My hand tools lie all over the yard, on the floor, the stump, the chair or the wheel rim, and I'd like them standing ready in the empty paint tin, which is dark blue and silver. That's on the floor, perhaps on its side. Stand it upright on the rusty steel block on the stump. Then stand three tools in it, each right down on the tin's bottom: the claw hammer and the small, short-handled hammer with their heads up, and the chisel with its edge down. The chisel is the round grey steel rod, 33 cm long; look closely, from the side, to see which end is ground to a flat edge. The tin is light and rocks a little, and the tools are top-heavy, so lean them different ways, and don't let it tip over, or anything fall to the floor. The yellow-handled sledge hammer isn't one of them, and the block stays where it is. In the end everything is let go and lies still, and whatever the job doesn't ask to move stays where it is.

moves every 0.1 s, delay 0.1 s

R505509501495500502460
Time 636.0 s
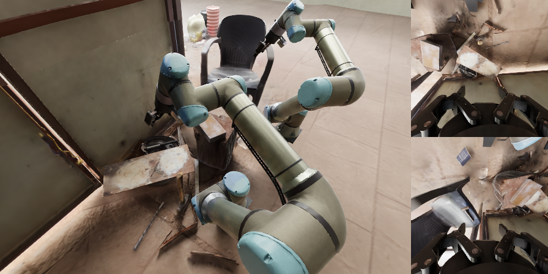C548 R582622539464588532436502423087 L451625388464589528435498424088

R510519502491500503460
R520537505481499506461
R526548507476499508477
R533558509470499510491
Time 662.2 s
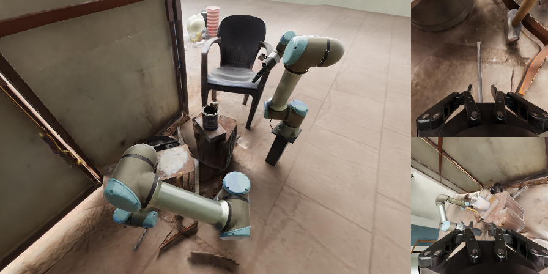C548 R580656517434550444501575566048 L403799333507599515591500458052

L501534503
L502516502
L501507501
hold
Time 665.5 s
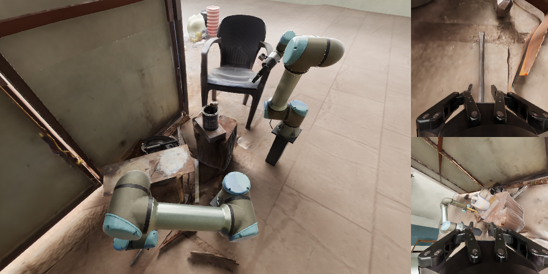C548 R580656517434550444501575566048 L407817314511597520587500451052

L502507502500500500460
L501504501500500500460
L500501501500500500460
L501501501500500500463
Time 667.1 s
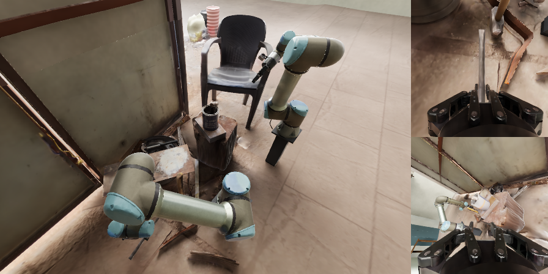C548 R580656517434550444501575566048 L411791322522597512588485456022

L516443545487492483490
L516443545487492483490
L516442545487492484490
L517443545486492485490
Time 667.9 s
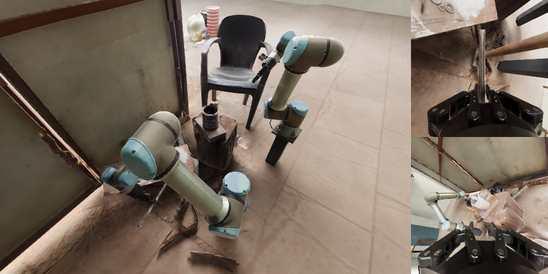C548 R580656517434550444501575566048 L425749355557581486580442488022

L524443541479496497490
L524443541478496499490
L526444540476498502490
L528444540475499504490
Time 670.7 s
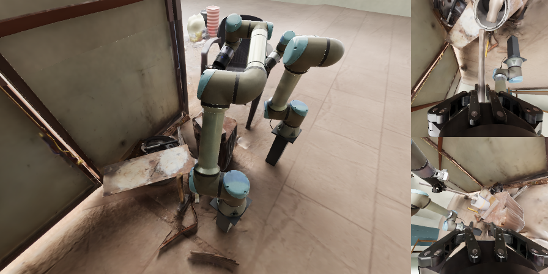C548 R580656517434550444501575566048 L504627455451552430587521455022

L499514500
L499506499
hold
hold
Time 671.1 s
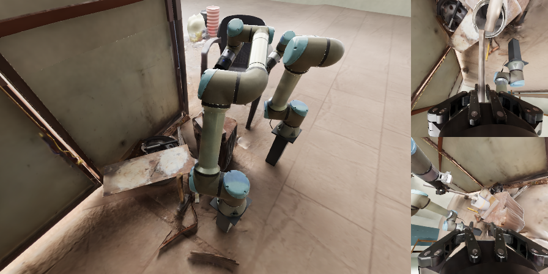C548 R580656517434550444501575566048 L504630455451552430587521455022

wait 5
L500509502
L501518504
L501528506
L501531506
L500533507
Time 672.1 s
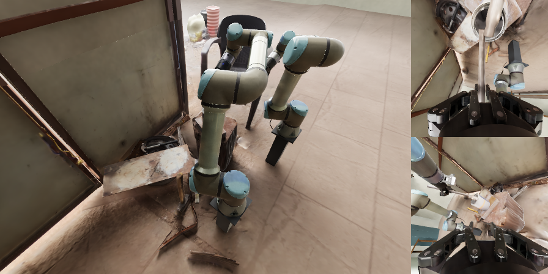C548 R580656517434550444501575566048 L504639457451552430587521455022

L499532507
L498532507
L498532506
L499533506
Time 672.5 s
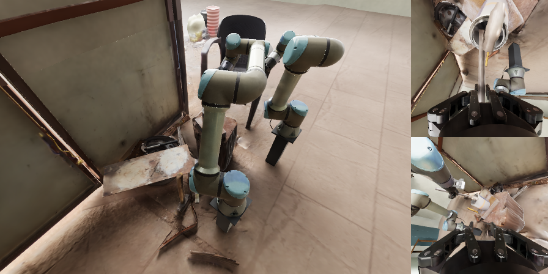C548 R580656517434550444501575566048 L504650459451552430587521455022

L499533507
L499532507
L499532507
L499528505
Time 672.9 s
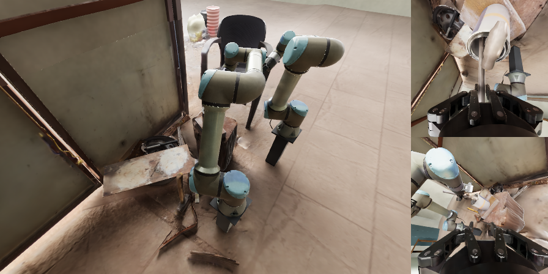C548 R580656517434550444501575566048 L503661461451552430587521455022

L499524505
L499517503
L500514503
L500508501
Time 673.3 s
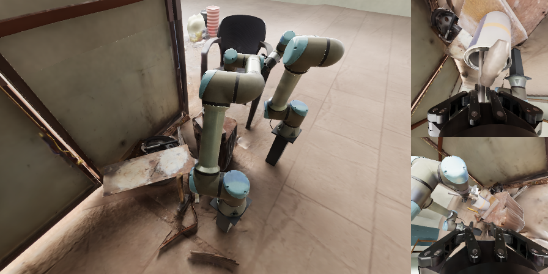C548 R580656517434550444501575566048 L503668463451552430587521455022

L500505501
hold
hold
hold
L500501501500500501518
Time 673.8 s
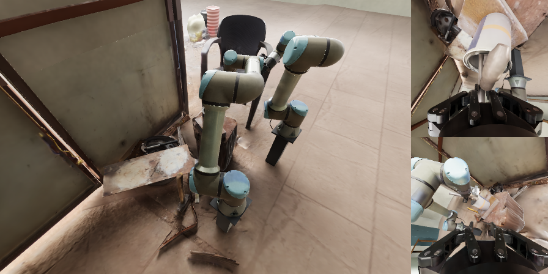C548 R580656517434550444501575566048 L503669463451552430587521455022

L500501501500500501518
L500500501500500501518
L501500500500500500512
L506493508
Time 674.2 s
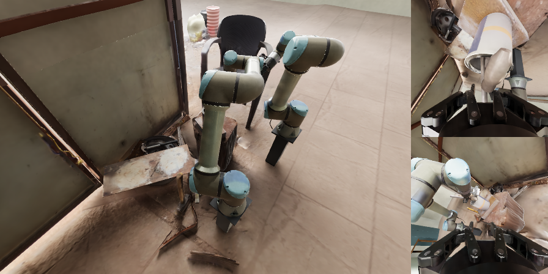C548 R580656517434550444501575566048 L503669463451552430587521455040

L511487515
L514476528500500497508
L513471534499500494508
L482484522499499483508
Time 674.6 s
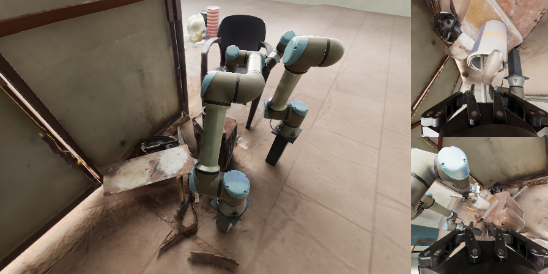C548 R580656517434550444501575566048 L507662472452553430587518455048

L450502505499498473500
L428515491500498467500
L430515491501499468500
L431521490502501471500
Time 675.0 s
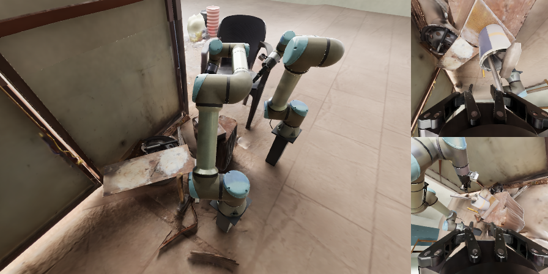C548 R580656517434550444501575566048 L486665472476566429589485456049

L431526492504502474500
L434535494506504478500
L436539495509505481500
L441546497512507486500
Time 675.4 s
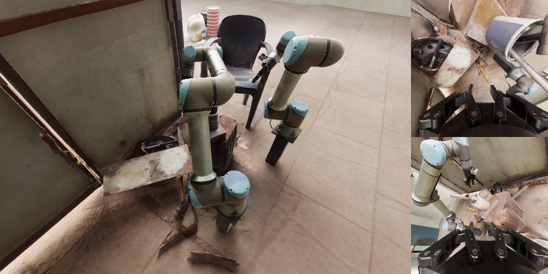C548 R580656517434550444501575566048 L462676470494576435578463450049

L444549498514508489500
L447552499515509492500
L447552499516509492500
L447553499517509493500
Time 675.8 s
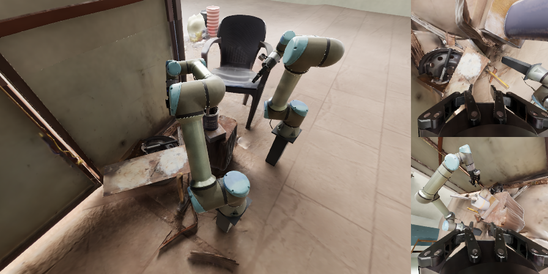C548 R580656517434550444501575566048 L441696470498587450567464435049

L447552499517509493500
L448554499517510493500
L448555499516510493500
L448555499516509493500
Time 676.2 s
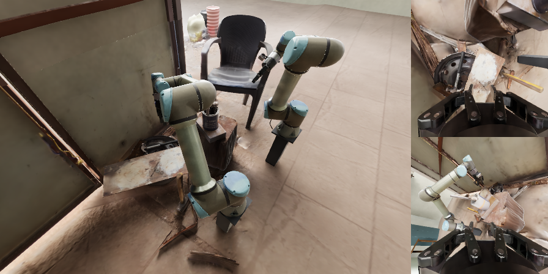C548 R580656517434550444501575566048 L422715470502596471555475420049

L448554500516509493500
L449554500516509492500
L448555499517510492500
L452555500516509493500
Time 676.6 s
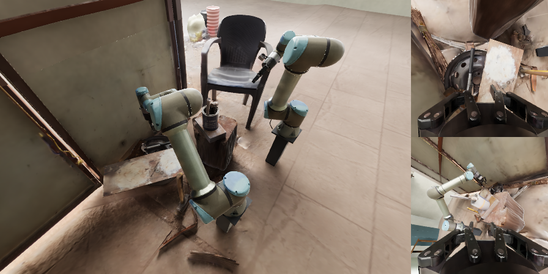C548 R580656517434550444501575566048 L403735470509599491543488410049

L455557500515508494500
L471557502510505496500
L483558501507503497500
L497546502503502499500
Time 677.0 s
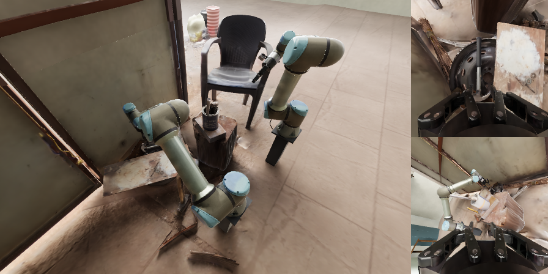C548 R580656517434550444501575566048 L391756471515599505535499406049

L500534501
L502516501
L502507500
hold
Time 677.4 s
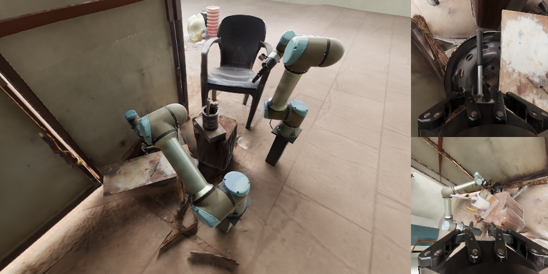C548 R580656517434550444501575566048 L391764471515599506534500406049

hold
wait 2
L502508502499499501500
L505516504499499502500
L507524505499499502500
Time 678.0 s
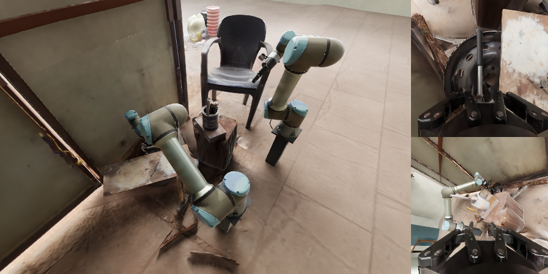C548 R580656517434550444501575566048 L392767472514599505535500406049

L507526504499499502500
L505524502
L504522501
L503517500
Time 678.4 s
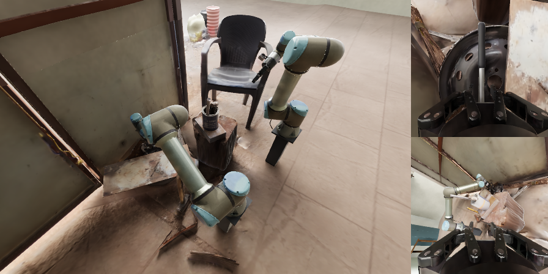C548 R580656517434550444501575566048 L394775473512599505536500407049

L502513501
L501506501500500500460
L500503500500500500460
L500500500500500500460
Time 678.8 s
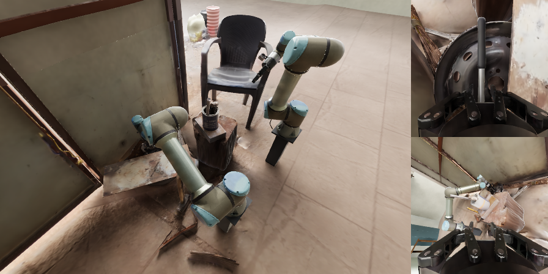C548 R580656517434550444501575566048 L394778473512599505535500407033

L500500500500500500467
L500500499500500500482
L500500499500500500483
L500500499500500500483
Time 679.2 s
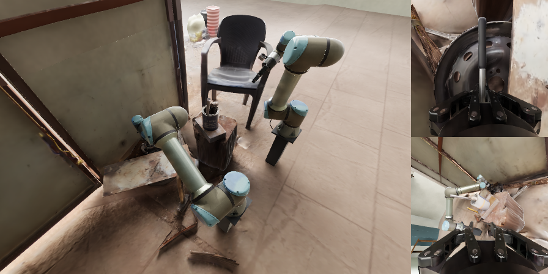C548 R580656517434550444501575566048 L394778473512599505535500407018

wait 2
L503490501
L505479502
L510461505499498500490
L513450506499496500490
L521440507496487501490
